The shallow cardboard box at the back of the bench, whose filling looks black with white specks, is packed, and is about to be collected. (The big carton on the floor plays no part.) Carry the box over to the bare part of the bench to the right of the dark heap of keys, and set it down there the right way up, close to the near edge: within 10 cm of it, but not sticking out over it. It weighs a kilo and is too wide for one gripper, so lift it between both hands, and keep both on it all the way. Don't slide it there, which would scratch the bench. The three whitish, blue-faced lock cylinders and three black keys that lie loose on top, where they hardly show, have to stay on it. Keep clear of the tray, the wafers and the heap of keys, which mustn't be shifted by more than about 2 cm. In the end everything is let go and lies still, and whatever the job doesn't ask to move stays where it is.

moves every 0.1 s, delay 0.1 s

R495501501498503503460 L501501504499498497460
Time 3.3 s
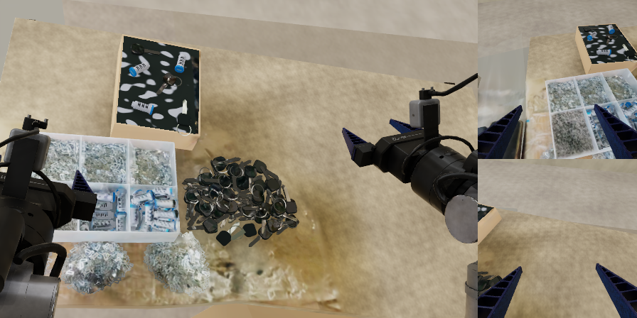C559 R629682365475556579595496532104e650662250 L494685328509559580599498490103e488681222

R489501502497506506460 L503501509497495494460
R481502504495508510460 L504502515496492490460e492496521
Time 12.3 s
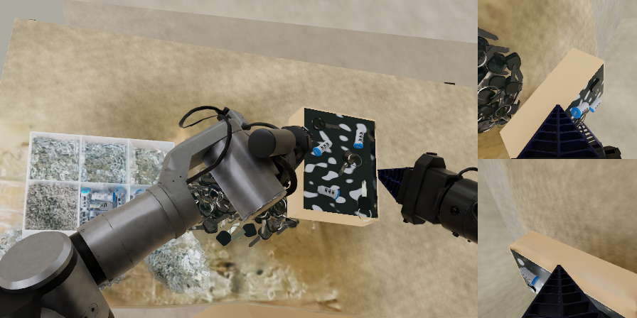C559 R638693346474573563501566424000e664653239 L599692349560565547536426556000e505651276

R514496474 L538489465501508496500e505496502
R504495483e500503484 L528490475501506497500e501492505
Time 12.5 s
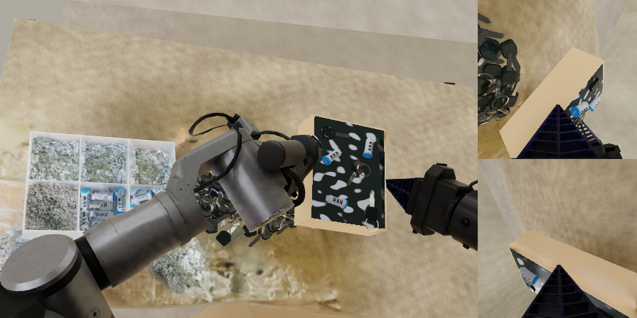C559 R642693341474573563500565424000e665653235 L603692344562564545538425555000e506651276

R503495483501498502500e499503484 L527488476503507497500
R507495476501498502500 L530488471502507496500
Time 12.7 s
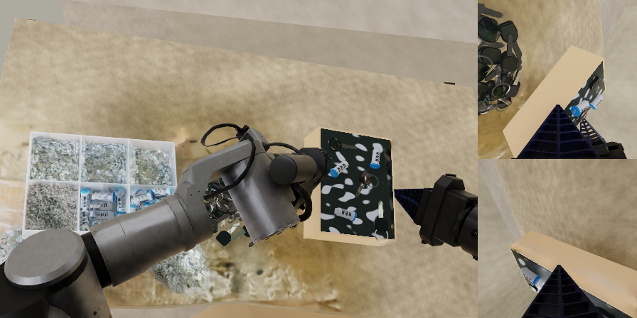C559 R645693338474573563500565424000e666653231 L606692340563565543540425553000e506650277

R509497474 L532488467501507495500
R506505476 L529497467501507496500
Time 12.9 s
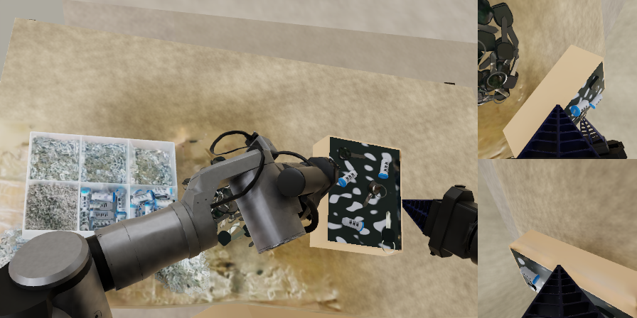C559 R649693332475573563500565424000e666653226 L610692336565564542541425551000e507651276

R505512476501498502500 L527505467501507496500e505501499
R501509483501499503500 L523502475501505496500e503496502
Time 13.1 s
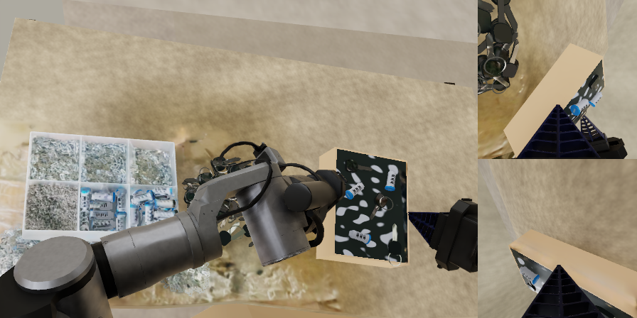C559 R653695327475573563501565424000e666653221 L614694330566563540542424550000e507652275

R496508490500499503500 L519500483501505497500
R495511492499499502500 L518503486500504496500
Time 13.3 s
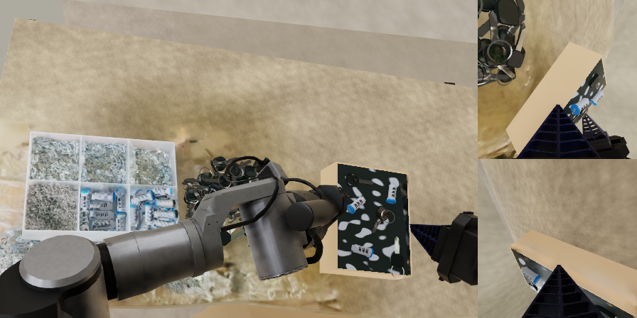C559 R655698324475573563501565424000e665654218 L616697327567563538543424549000e508652275

R492514495498498503500 L515506488498503496500
R490513499497498502500 L513505492497502496500
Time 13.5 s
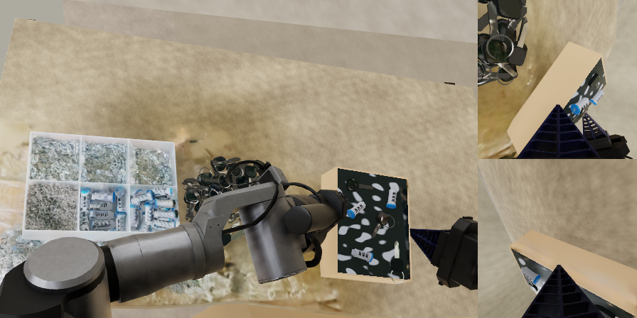C559 R656701322475574562500564423000e664654217 L617700325568563537544425549000e508652275

R489509501498498502500 L510503495498502496500e503494503
R490506502 L509502495499502497500e502493505
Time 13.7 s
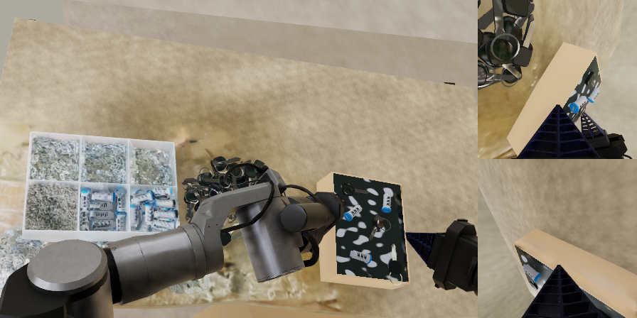C559 R656704322476576560500562422000e664654218 L617703325569564535543425551000e509652275

R491504502500498502500 L507500497
R492504500 L504502497500500499500
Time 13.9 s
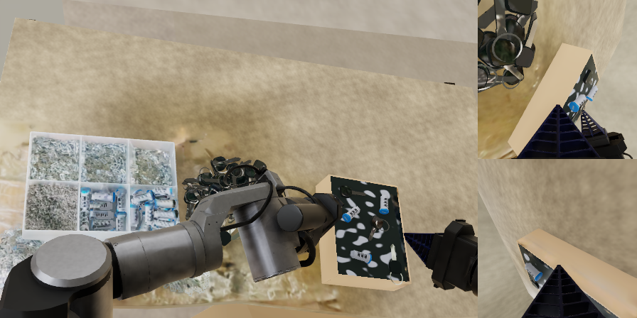C559 R657705322476576560501562422000e664655218 L618704325569563535543425551000e509651276

R493507497499499501500 L500506497500500500500
R494509496 L498508497499500501500e499496503
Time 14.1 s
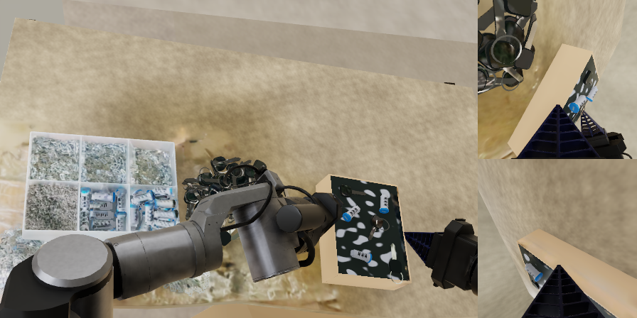C559 R657705323476576561501563422000e664655218 L618704326569563535542425551000e509651276

R495507495 L498507497e499494504
R498505495 L495503500
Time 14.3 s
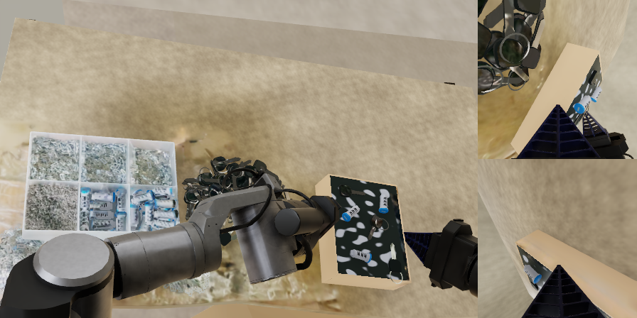C559 R657706323476576561501563422000e664655218 L618706325569564534543426552000e509650276

R501504496498499500500 L493501501
R503503497 L493501501
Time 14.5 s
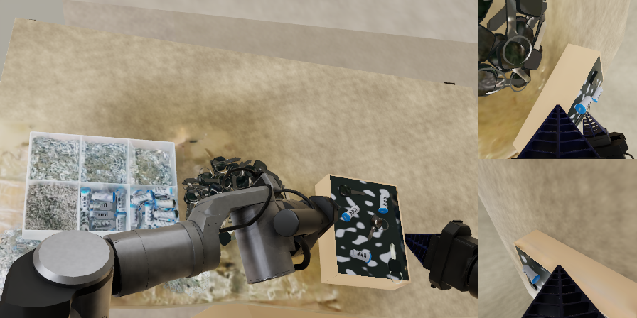C559 R656707322475576560501562422000e664655218 L616706325569564535543426551000e508650276

R505501498 L494502500
R506500499 L494502501500500501500e495495504
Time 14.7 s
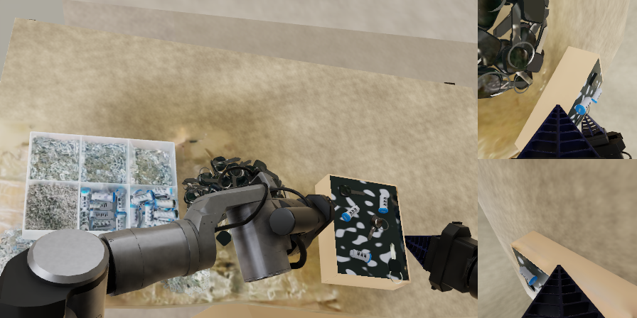C559 R657707322475577559501561421000e664655219 L615706325569564535543426551000e507650277

R507499499 L493502501e495494504
R505499500 L495499501
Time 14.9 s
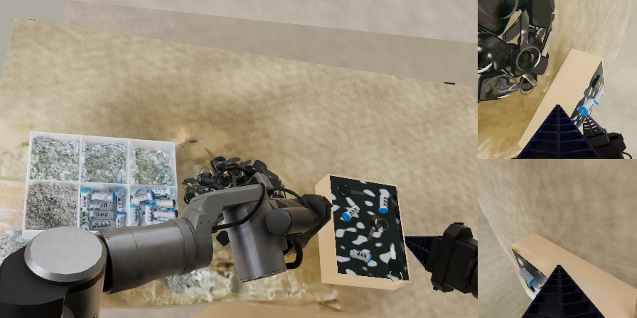C559 R658707321475577559501561421000e664655219 L614707325568564535543426552000e506649277

R503499500
hold
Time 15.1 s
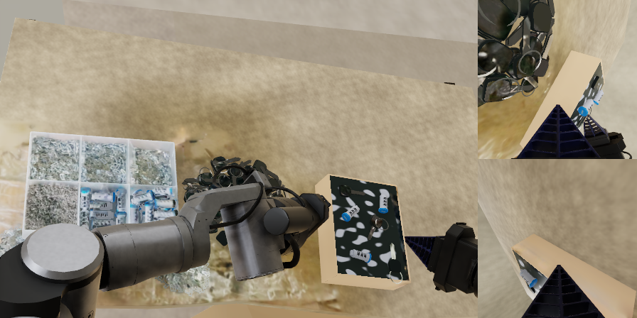C559 R659707322475577559501561421000e665654219 L613707326568564535543426551000e505648278

hold
hold
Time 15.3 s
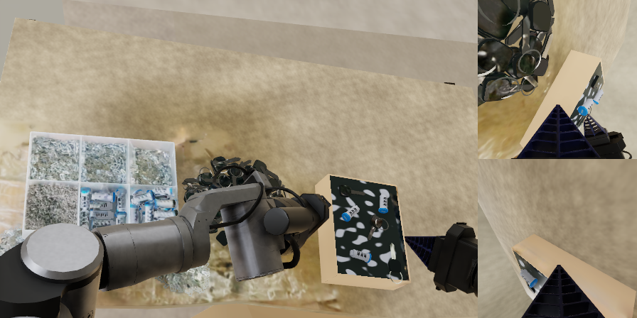C559 R659707322475577559501561421000e665654219 L613707325568564535543426551000e505648278

R505496499 L495497500
R509493499 L491494501
R512484499500501500540 L489485501500500500540
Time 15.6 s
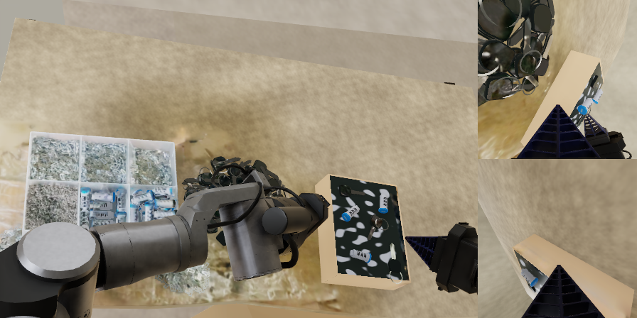C559 R660706321475577559501561421000e665654219 L612706325568564534544426551000e503648278

R513478499500501500540 L488477501500499500540
R513470499500500499540 L490467501500500500540
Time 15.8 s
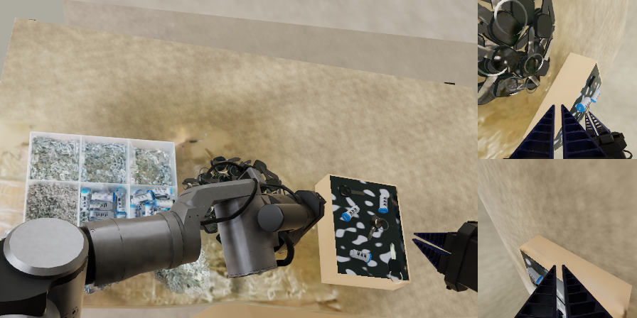C559 R663702321475577559501561421020e667652219 L609703326568565535544427552021e500647279

R512467499500500500540 L491463500500501500540
R510465500500500500540 L493462502501500499540
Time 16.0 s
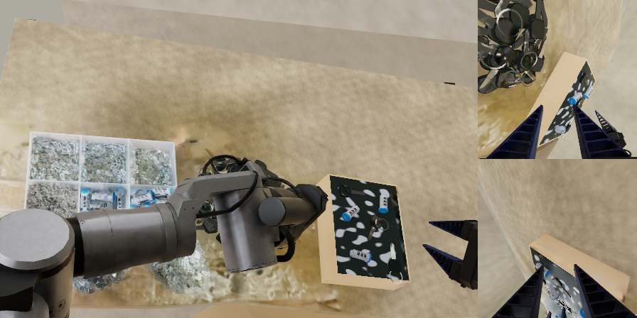C559 R665696321475577559501561421051e669649220 L606696326568565534544427552052e497644280

R509467499500500499540 L494465501501500499540
R507472499500500499528 L496470500500500499526
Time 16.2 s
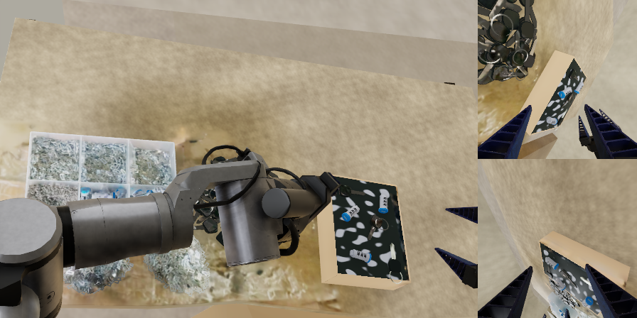C559 R667688321475577559501561421082e671645221 L605689326568565535544427552083e494640282

R504478498500500500514 L497474501500500500511
R503486499 L498483501
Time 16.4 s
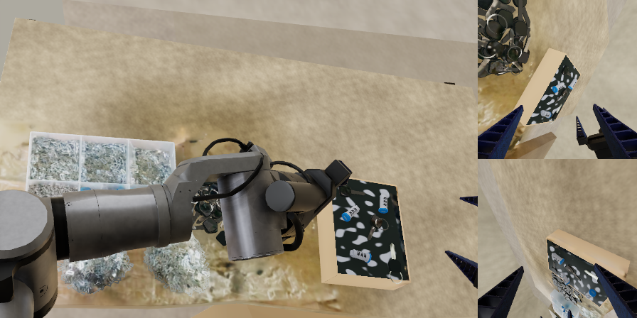C559 R668683321475577559501561421101e672643221 L604684326568565534543427552101e493638283

R502492499 L499488501e499501500
R501496499 L499495500e499504498
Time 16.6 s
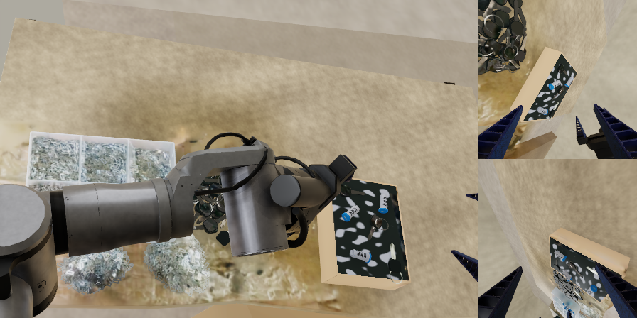C559 R669680321475576559501562421103e673642221 L603680326568565535544427552102e493636283

L501498500
hold
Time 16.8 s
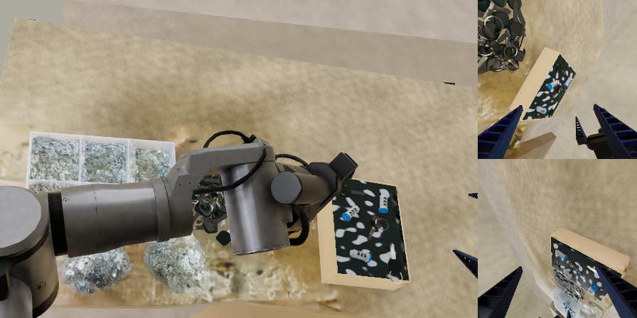C559 R669679321475576559501562421103e673641221 L603679326568565535544427552102e492637283

hold
hold
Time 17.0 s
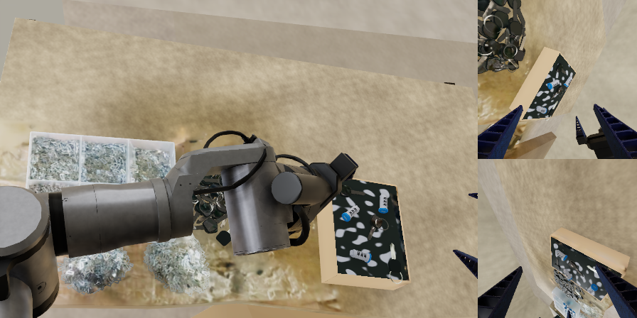C559 R669679321475576559501562421103e673641221 L603679326568565535544427552102e493637283

hold
hold
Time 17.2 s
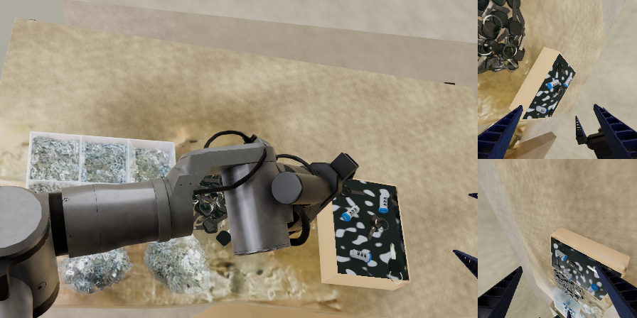C559 R669679321475576559501562421103e673641221 L603679326568565535544426552102e493637283

hold
hold
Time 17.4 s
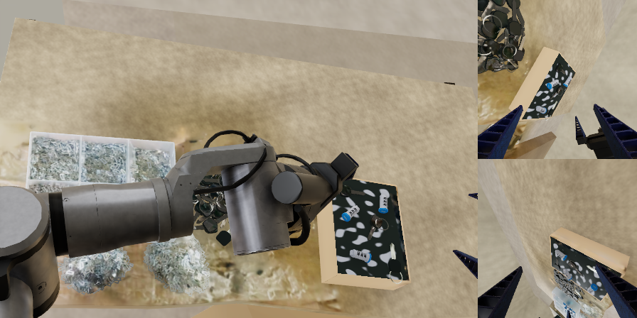C559 R669679321475577559501561421103e673641221 L603679326568565535544426552102e493637283

hold
hold
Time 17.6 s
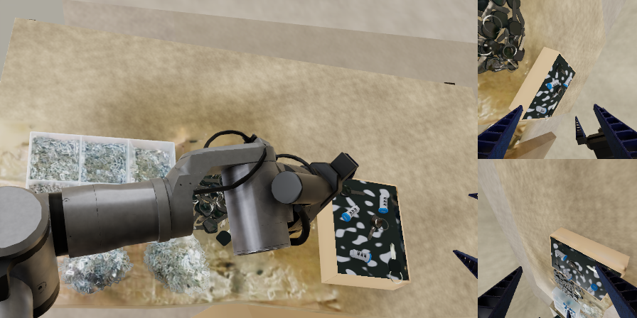C559 R669679321475577559501561421103e673641221 L603679326568565535544427552102e493637283

hold
hold
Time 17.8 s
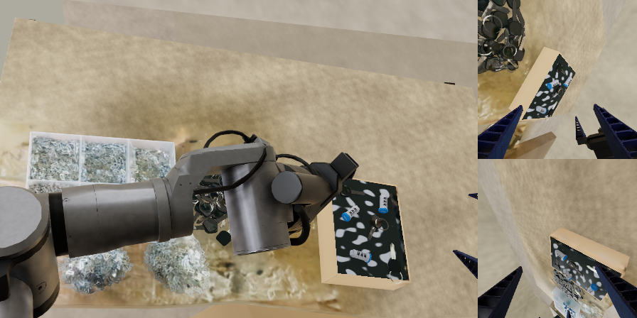C559 R669679321475577559501561421103e673641221 L603679326568565535544427552102e493637283

hold
hold
